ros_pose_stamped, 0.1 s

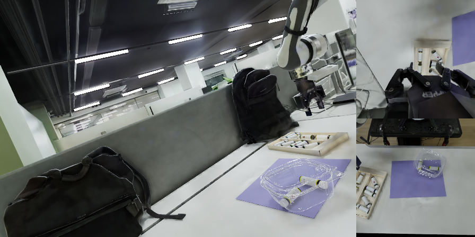R 508 -354 143, 1 -3 -100, 25 97 -3, 77. Camera 70 576 393, 86 -51 -6, -49 -79 -37
pose: {position: {x: 0.5080, y: -0.3545, z: 0.1429}, orientation: {x: 0.124, y: 0.992, z: -0.015, w: 0.004}}
gripper: {position: 0.0772}

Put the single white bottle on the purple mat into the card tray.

pose: {position: {x: 0.4807, y: -0.3321, z: 0.1748}, orientation: {x: 0.124, y: 0.992, z: -0.001, w: -0.001}}
gripper: {position: 0.0882}
